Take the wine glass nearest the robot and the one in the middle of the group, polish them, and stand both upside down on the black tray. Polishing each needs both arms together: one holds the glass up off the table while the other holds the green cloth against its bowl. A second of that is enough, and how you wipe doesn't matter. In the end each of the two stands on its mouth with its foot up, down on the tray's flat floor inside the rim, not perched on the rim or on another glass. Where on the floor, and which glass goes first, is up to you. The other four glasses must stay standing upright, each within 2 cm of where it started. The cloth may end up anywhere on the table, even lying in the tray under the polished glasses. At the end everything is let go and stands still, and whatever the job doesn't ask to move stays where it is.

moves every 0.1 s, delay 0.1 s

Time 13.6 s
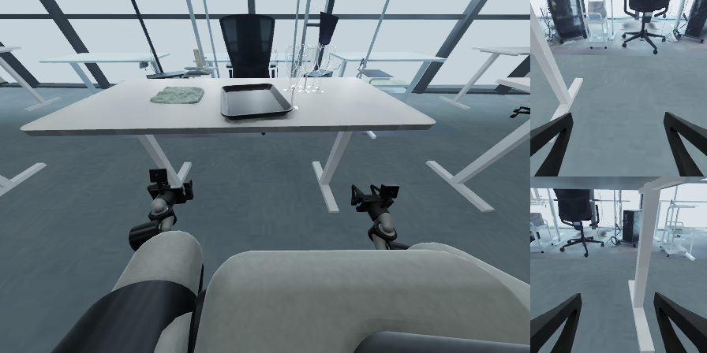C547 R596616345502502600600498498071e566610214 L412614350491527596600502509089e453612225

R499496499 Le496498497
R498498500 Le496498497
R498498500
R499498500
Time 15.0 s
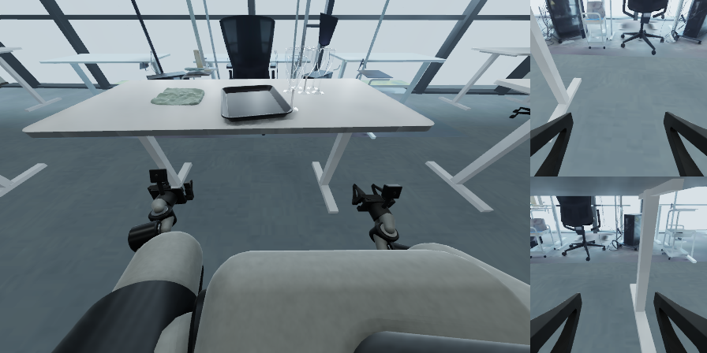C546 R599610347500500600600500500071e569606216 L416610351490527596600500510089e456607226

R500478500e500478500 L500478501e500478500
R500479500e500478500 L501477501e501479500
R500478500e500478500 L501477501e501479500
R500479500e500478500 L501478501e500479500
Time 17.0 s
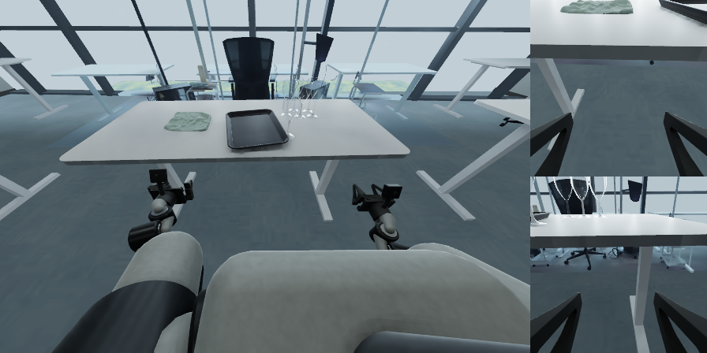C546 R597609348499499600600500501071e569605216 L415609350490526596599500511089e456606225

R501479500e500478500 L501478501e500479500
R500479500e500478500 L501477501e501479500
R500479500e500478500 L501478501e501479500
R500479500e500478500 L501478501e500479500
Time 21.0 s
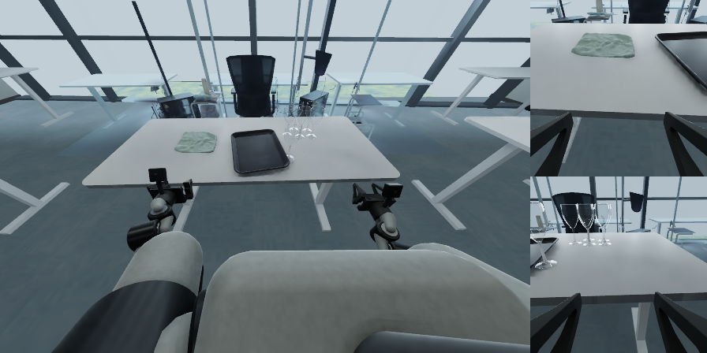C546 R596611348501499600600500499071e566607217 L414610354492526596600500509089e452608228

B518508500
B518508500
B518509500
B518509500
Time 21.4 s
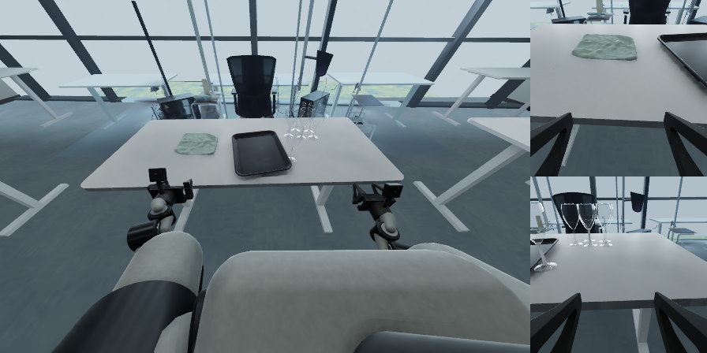C546 R595610346499499600600500501071e567607214 L413610349490526596600500510089e453608224

B518509500
B518509500
B517508500
B517508500
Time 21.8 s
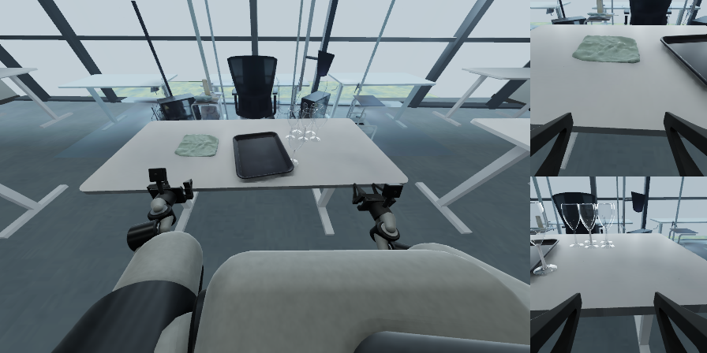C547 R596611347498499600600500502071e569608215 L414611348489526596599500511089e455609224

B517508500
B518509500
B518509500
B518509500
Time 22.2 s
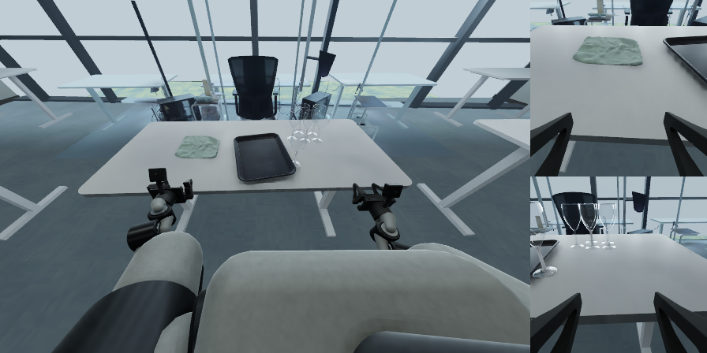C546 R597611348500499600600500500071e568608217 L414611352491526596600500510089e454609227

B518509500
B518509500
B518508500
B518508500
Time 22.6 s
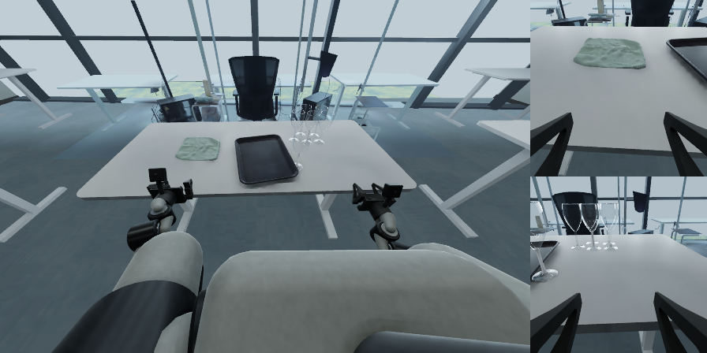C546 R601611345499499600600500501071e572607214 L418610348490526596600500510089e458608223

B518508500
B518509500
B518509500
B518509500
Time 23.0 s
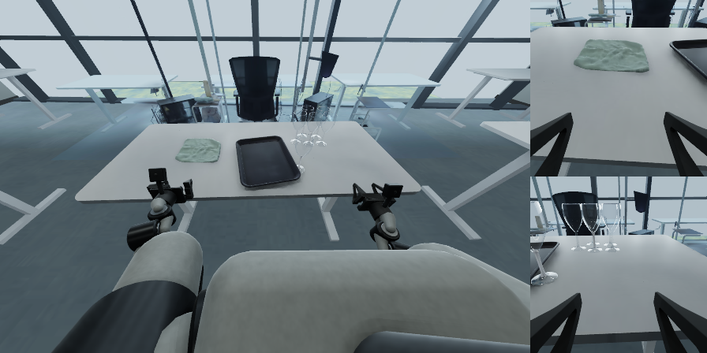C546 R600610353499499600600500501071e572606222 L417609355490526596599500510089e458607231

B518509500
B518508500
B518508500
B518508500
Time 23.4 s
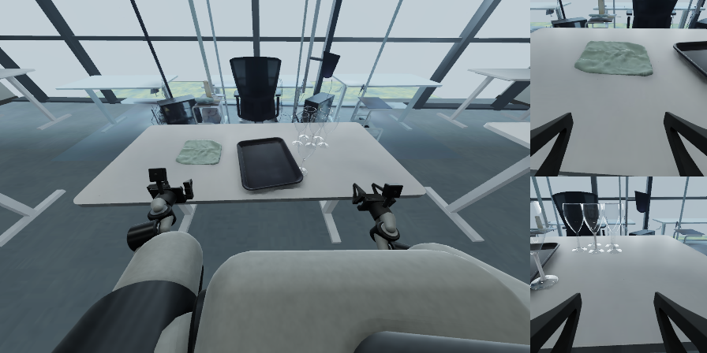C546 R597611347500499600600500500071e568608216 L414611351491526596600500510089e454609226

B517509500
B517509500
B517509500
B518509500
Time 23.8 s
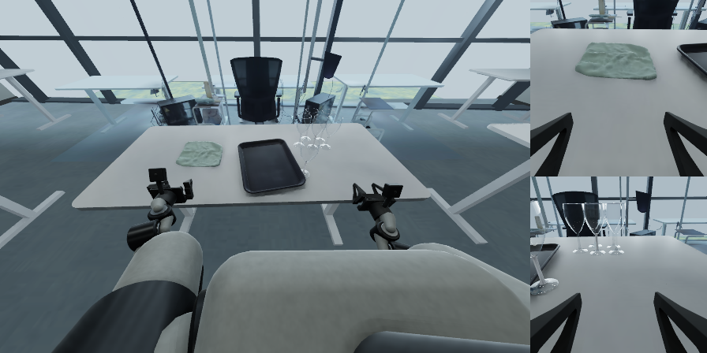C546 R599608348499499600600500501071e571605217 L417608351490526596600500510089e457606226

B518508500
B518508500
B518508500
B518509500
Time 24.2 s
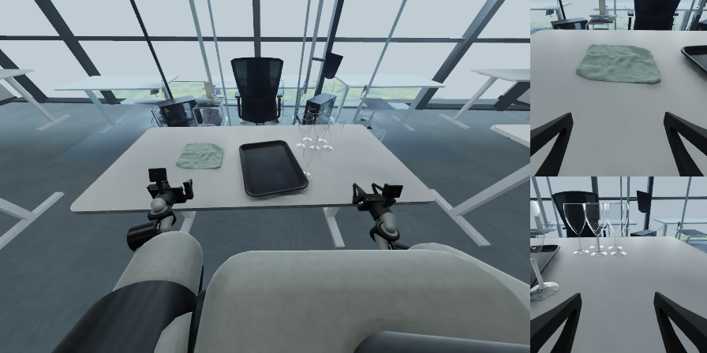C545 R597609349501499600600500499071e567606218 L415609355492526596600500508089e453606229

B518509500
B518509500
B518509500
B518508500
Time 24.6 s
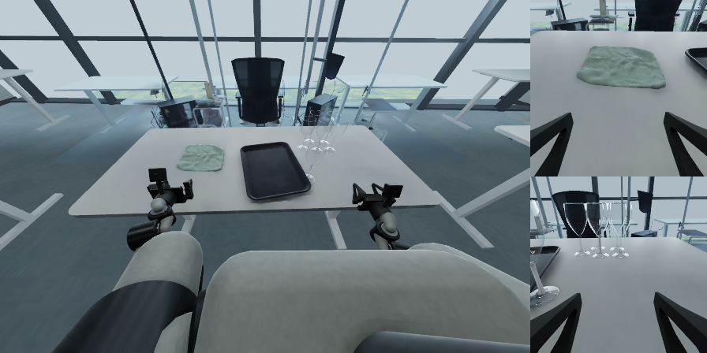C546 R596612348499499600600500501071e568609216 L414612350490526596599500510089e454610226

B518508500
B518508500
B518509500
B518509500
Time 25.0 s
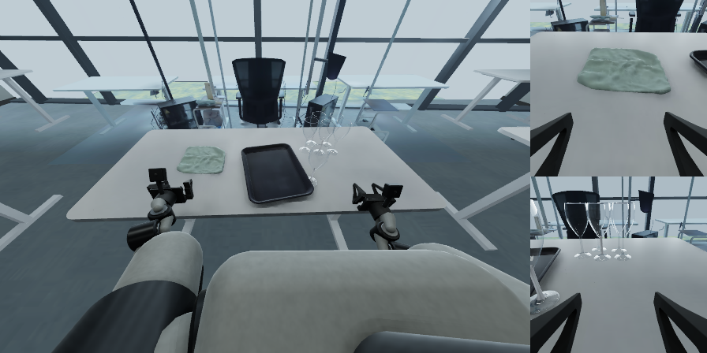C545 R595608347500499600600500500071e565605216 L412608352491526596600500509089e451606227

B518509500
B518509500
B518509500
B517508500
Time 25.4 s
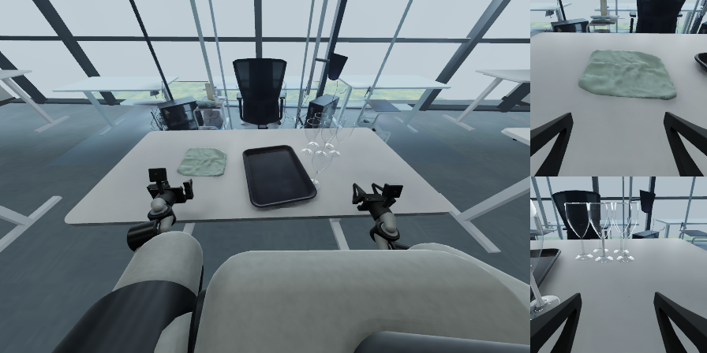C546 R600606346499499600600500501071e572603214 L418606349491526596600500510089e458604224

B517508500
B517508500
B518509500
B518509500
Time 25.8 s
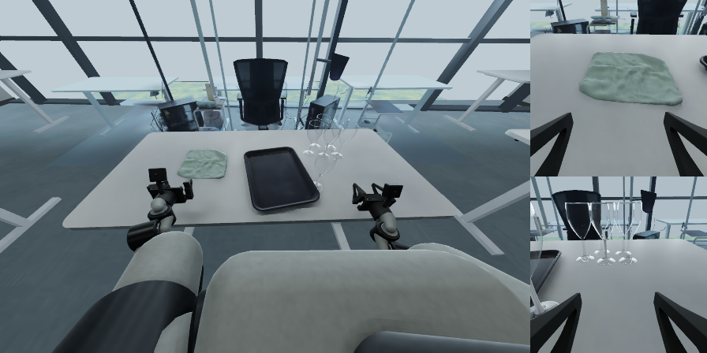C547 R595613346501499600600500499071e565610215 L413613352492526596600500508089e451610226

B518509500
B518509500
B518508500
B518508500
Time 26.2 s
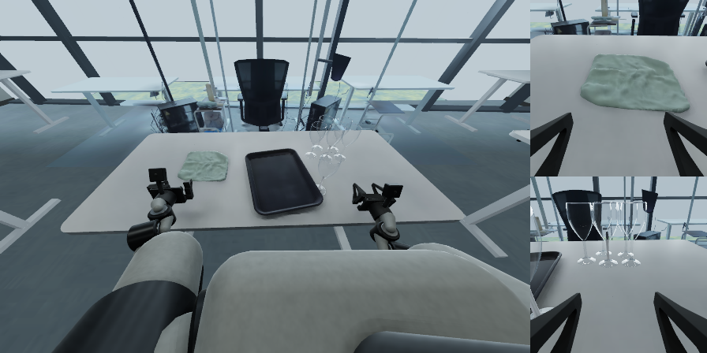C546 R596611348499499600600500501071e568607216 L414610350490526596599500510089e454608226

B518508500
B518509500
B518509500
B518509500
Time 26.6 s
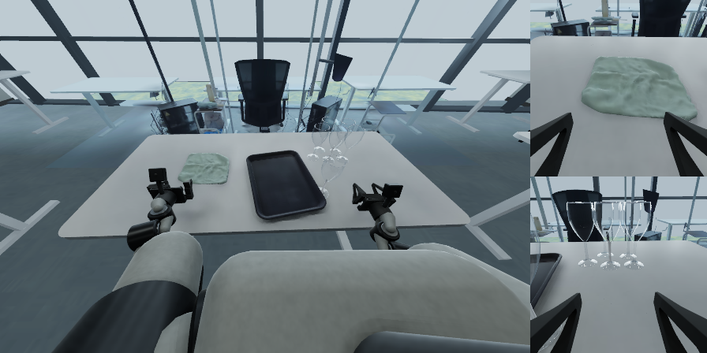C546 R598613348500499600600500500071e570609217 L416612352491526596600500510089e456610227

B513507500
B509504500
hold
hold
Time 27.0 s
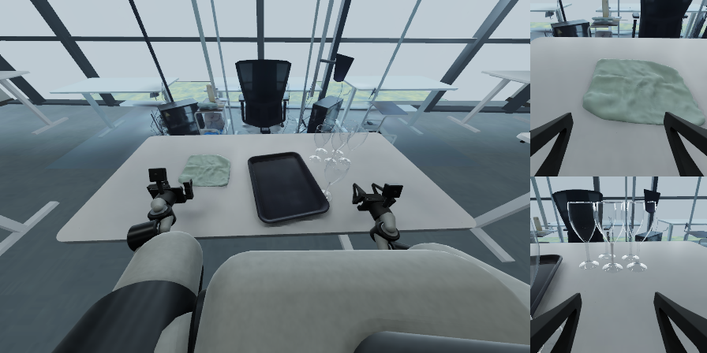C547 R597613346499499600600500501071e569610215 L415613349490526596600500510089e455611224

hold
hold
R498500500500497500492 L498500502499500500462
R496502500500494500492 L496502505497500500462
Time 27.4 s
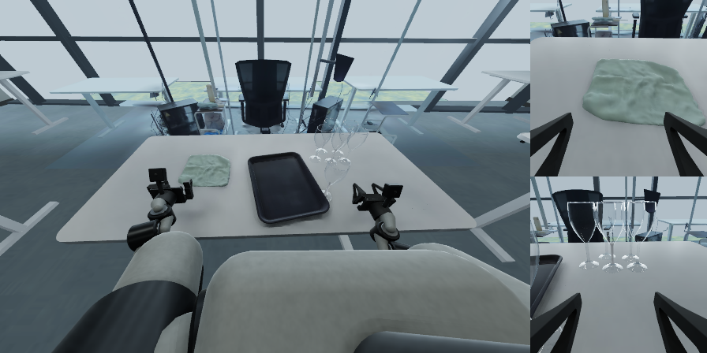C547 R597613346499499600600500501068e570610214 L415613349490527596600500510075e454611225

R493503500500488500495 L493504510493501499477
R492507499499483500500 L490506513490501499500
R490507499499479499500 L488505518488502499500
R488506500500476499500 L486506521486502500500
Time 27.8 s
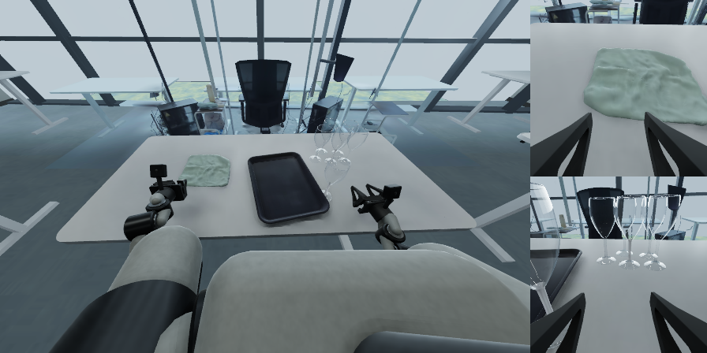C547 R593616345476501597597501524063e575608215 L411617353492540591600500509051e448609233

R487505501500476499500 L485507524484502500500
R488506500500476499500 L485508526483503499500
R488504500500476499500 L481507527483503500500e464471542
R489505501500476498500e521495523 L480506526483502500500
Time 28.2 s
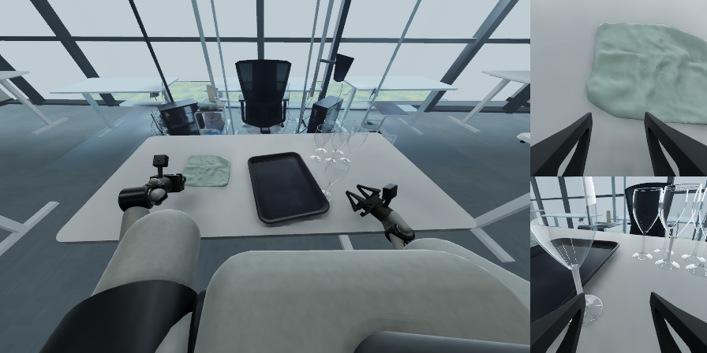C547 R587620345444502583583501556063e585606220 L404623363496562578600500506051e436601247

R487504501501476499500e520495526 L482504524484502501500
R486506501501476499500 L484502523486502500500
R488505501500478499500 L484502520488502501500
R491503501500480499500 L485501517489501501500
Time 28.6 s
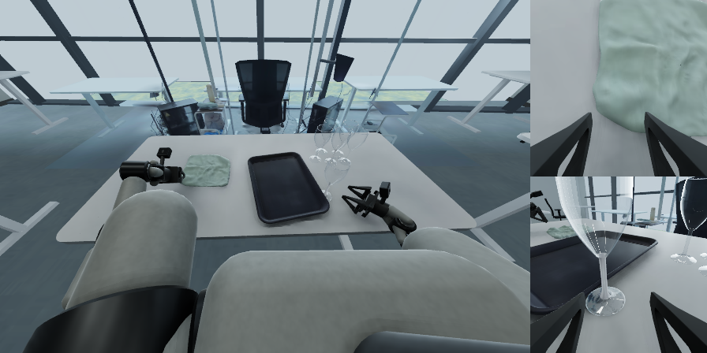C547 R582623344422503562562501578063e592604229 L399627370498576565600499503051e427591261

R494500501501486499500 L490499512492501501500
R497500502501491499500 L492497509495500500500
R498499501501495500500 L495498504
L498499501
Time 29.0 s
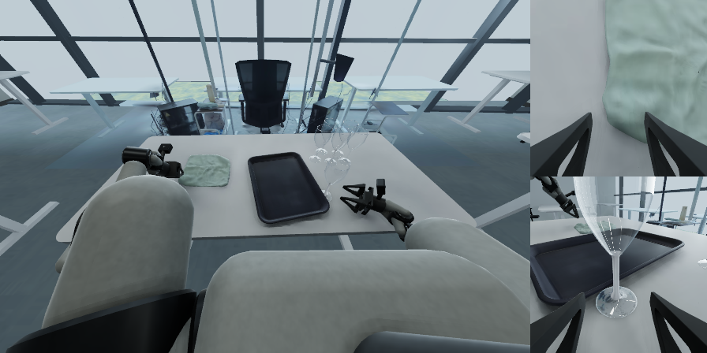C547 R579624345412504547547500588063e596602237 L396627375499582557600500502051e424582270

hold
hold
hold
hold
hold
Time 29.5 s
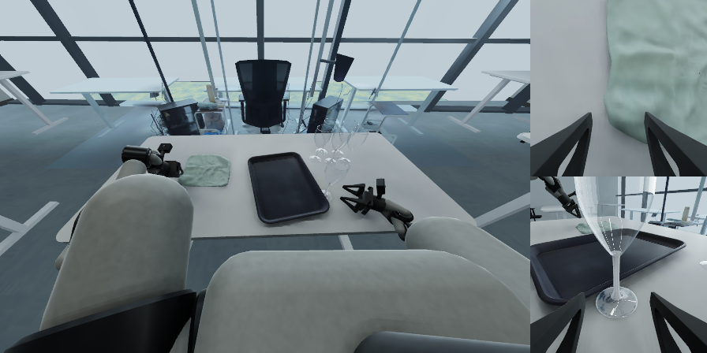C547 R580624345411503546546499589063e596602237 L396628375499583556600500503051e424581271

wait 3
R497500501500500500477 L499502500
R495500502500500500477 L499505501
R489500506500501500488 L498514503
R483500509 L498519505
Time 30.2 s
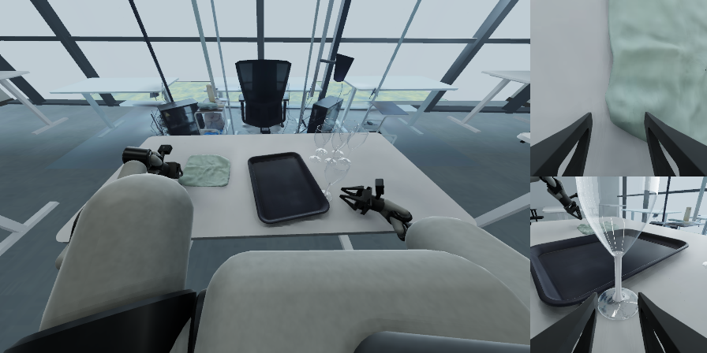C547 R578625345411503546546500589039e596602238 L394630375498583556600501503051e424581271

R477500512 L500520504
R474500514 L502518504
R476500513 L502511504
R479499512 L502507503
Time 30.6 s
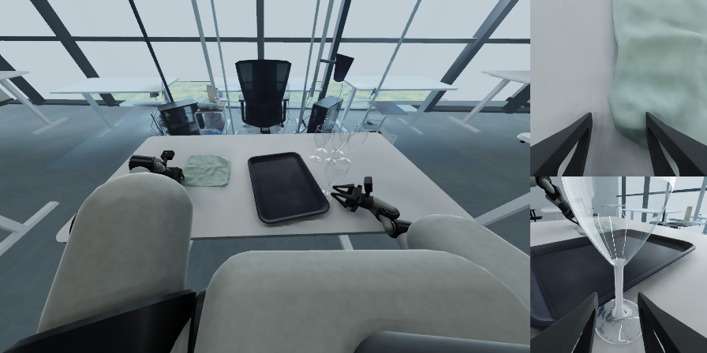C547 R570626349411503546546500589039e595603240 L393637375498583555600501503051e426582272

R486499508 L503506502
R490498506 L503508501
R495498504 L503506501
R497499502 L503506499
